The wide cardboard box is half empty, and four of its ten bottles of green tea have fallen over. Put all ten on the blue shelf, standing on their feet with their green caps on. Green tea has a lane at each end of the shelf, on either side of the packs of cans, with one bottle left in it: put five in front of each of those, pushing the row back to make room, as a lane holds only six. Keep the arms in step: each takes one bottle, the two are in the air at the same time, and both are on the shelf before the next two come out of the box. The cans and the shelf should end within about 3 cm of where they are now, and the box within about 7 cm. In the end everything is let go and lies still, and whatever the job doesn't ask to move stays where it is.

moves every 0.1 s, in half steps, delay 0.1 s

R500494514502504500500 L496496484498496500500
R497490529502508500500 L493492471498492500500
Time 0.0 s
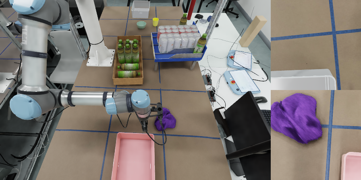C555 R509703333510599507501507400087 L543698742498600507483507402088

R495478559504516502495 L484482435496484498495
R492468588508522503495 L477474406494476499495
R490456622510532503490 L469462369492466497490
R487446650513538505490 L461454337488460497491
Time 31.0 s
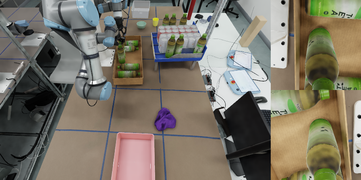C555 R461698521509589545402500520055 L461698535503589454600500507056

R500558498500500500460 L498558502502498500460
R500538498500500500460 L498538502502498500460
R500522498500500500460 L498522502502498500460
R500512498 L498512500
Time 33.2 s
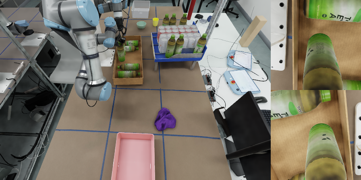C555 R462695519509589544402500521043 L462695537504589455600500508043

R628358457498536500490 L624360592502464500490
R651378450498544500490 L646380610502456500490
R665394444498548500490 L659394620502452500490
R673402444500550500490 L668404625500450500490
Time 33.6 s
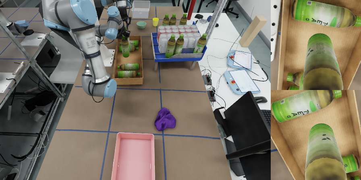C555 R476678515515590542406500534043 L476678546509590457598500521043

R678410441500552498490 L670408629500448500490
R686416438502552498490 L678416624498448500490
R692422437502552498490 L683422620498448498490
R690436436504550498490 L683438603496450498490
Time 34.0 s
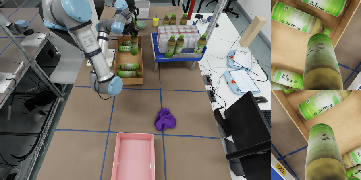C555 R497668508523590537415500553043 L497667561518590460591500541043

R686450436504546498490 L683454587496454498490
R664466443504540498490 L667468565496462498490
R647476449504534498490 L649480549496468498490
R614484460504526498490 L617486535498476498490
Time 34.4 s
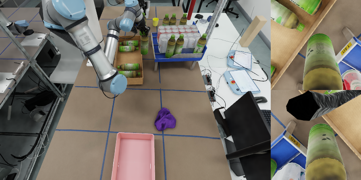C555 R519662501531589533427500568043 L518662572526589464581500558043

R589490469504520498490 L589490522498482498490
R558492481502512498490 L558492513498488498490
R535494488502508498490 L535494506498492498490
R519494494 L518494502
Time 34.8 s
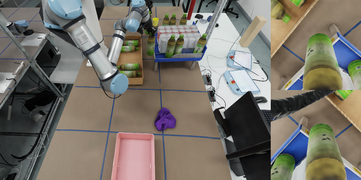C555 R530661496534589531433500575043 L530661576530589465576500565043

R510494497 L508496501
R506494499 L504496500
R504494500 L502496500
R504494500 L502496500
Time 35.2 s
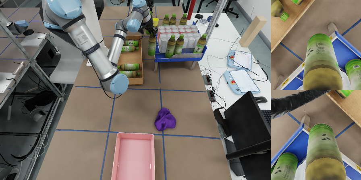C555 R532661496535588531434500575043 L531661576530589465575500566043

R502494500 L502496500
hold
hold
hold
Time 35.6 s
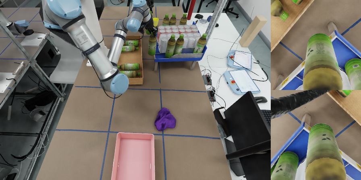C555 R532660496536588531435500576043 L532661576531589465575500566043

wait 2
R516504500 L516502500500496500490
R532506498498498502490 L532504502502492502490
R568510498498502504490 L567508504502486502490
R596514497498506504490 L595512505502482504490
R612518497498510504490 L611518505502486502490
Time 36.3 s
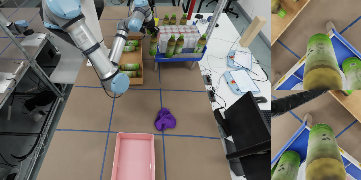C555 R536661496535589530435500576043 L536661576532589466573500568043

R621522498500512502490 L617522504502490502490
R600532498500504502490 L597532503500494502490
R578540499500494500490 L575540501
R550542500500492500490 L551542502
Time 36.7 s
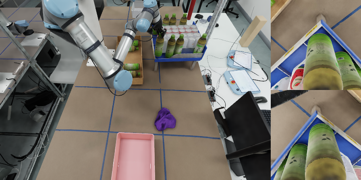C555 R549664495535589529437499578043 L549663576532589469570500572043

R532540500500490500490 L530542500
R518530500500494500514 L518530500500500500514
R510520499500496500512 L508522501500500500513
R506514497500498500512 L502516502500500500513
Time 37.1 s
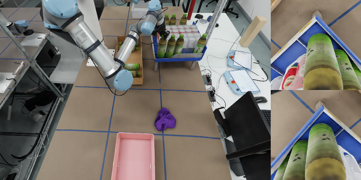C555 R554668496534589530435499576043 L554667576532589468569500572043

R502510498500498500512 L500510502500500500513
R500508498500500500512 L498508502502500500509
R500508496 L498508502
R500508496 L498508502
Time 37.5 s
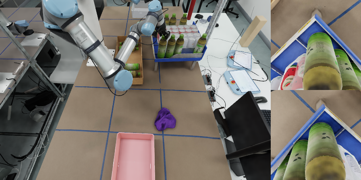C555 R554668496534589531434499575055 L554668576533589468569500572056

R500506498 L498508502
R500506498 L496506500
R500506498 L496506500
R498506498 L498504500
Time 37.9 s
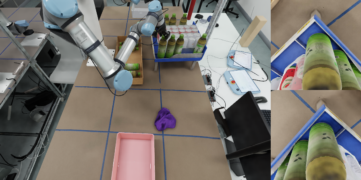C555 R554668495534589531434499575055 L554668577533589469569499572056

R498506498
R498506500
R498504500
hold
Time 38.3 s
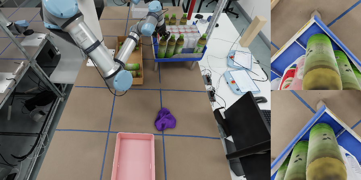C555 R554669495534589530435499576055 L554669577533589469569499572056

hold
R487488493 L487486508
R476474487 L476472515
R445450478494490499500 L450452524500496504500
R418432469490480497500 L431434530501492506500
R386444473477452493515 L414446518501484512514
R363462480464426488515 L402462505502476518514
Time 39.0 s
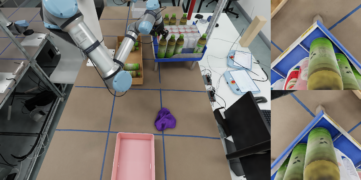C555 R549664493533590530432501573055 L549664578532590470569500573056

R346492490454402487523 L398492490503470524522
R337518499450386486523 L395514476505466528521
R333544501448378488516 L396544468505462528512
R331564502448372490512 L393566464507460529512
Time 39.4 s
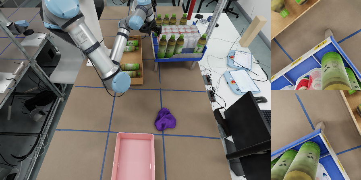C555 R531662492528593525411515543073 L537662578527593474560505580074

R331588504451370492507 L393588462507458527505
R331606504453368493500 L395606462509458527505
R331622504457366495500 L395620462511458527500
R329632504460366499500 L395630462511458525500
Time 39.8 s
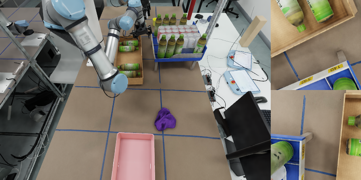C555 R511672492520596518403522488082 L524672574519596481544509589082

R329636504464364500500 L397638462513458525500
R329640504466364502500 L395642462513456525500
R331638504468364506500 L397644464515456522500
R333638505471366507500 L397642466515456522500
